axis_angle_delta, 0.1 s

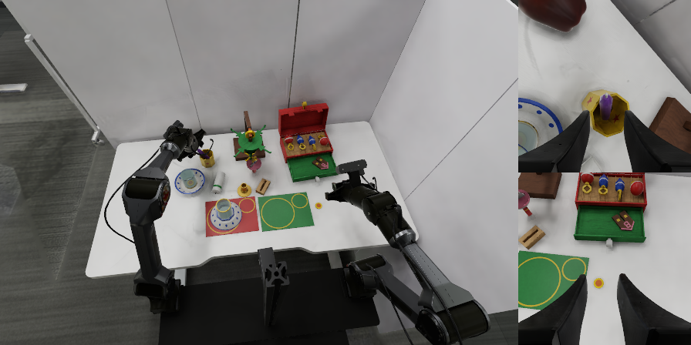R 242 -257 229, 70 12 -71, 17 -98 0, 29. L 514 225 116, 46 -6 -89, 61 -71 36, 31. Camera -181 10 975, 55 -2 -84, -7 -100 -1

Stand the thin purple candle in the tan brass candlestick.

right position: 0.0 0.0 0.0; gripper: 3.0
left position: 0.7 -0.1 -0.8; rotation: -0.58 0.73 0.37 2.3; gripper: 3.1
